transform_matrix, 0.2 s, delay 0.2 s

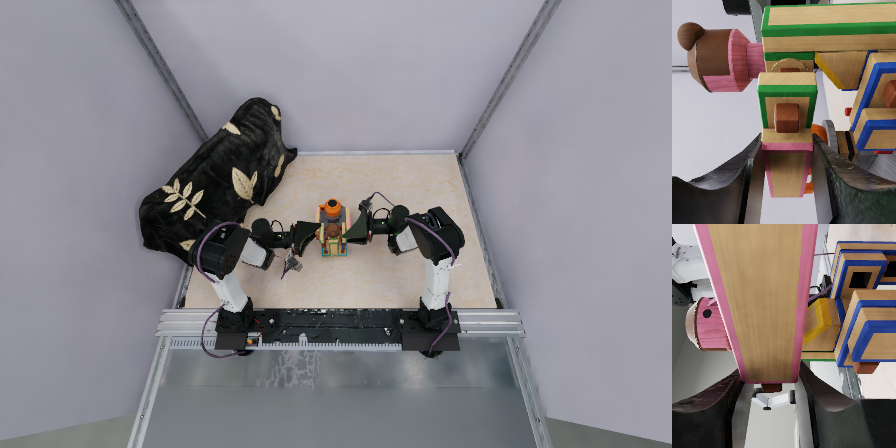R 257 -36 145, -3 100 2, 0 2 -100, 31. L 285 63 147, 3 -100 1, 3 -1 -100, 31. Camera -150 -21 979, 48 2 -88, 1 -100 -2
right matrix: 0.999 -0.004 -0.034 0.257 0.034 0.020 0.999 -0.036 -0.003 -1.000 0.020 0.145; gripper: 0.031
left matrix: -0.999 0.029 0.032 0.285 -0.032 -0.005 -0.999 0.063 -0.028 -1.000 0.006 0.147; gripper: 0.031

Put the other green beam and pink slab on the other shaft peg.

right matrix: 1.000 -0.015 -0.023 0.257 0.023 0.010 1.000 -0.033 -0.015 -1.000 0.011 0.144; gripper: 0.000
left matrix: -0.999 0.021 0.031 0.283 -0.031 0.001 -1.000 0.060 -0.021 -1.000 -0.001 0.144; gripper: 0.000
